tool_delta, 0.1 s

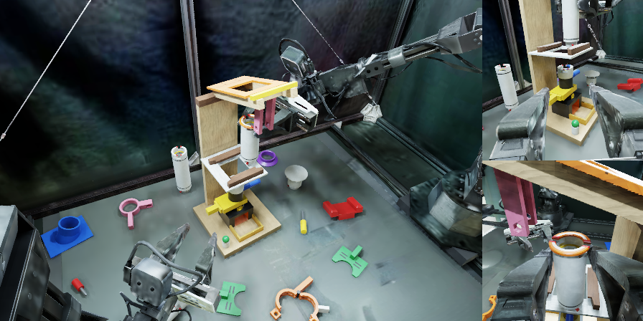R 22 375 507, -73 1 -68, -68 -1 73, 36. L -67 483 339, 38 -17 91, 92 0 -38, 45. Camera 633, 1 67 74, 100 -1 0

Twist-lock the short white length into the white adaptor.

R504506512499501500464 L500500500500500500499
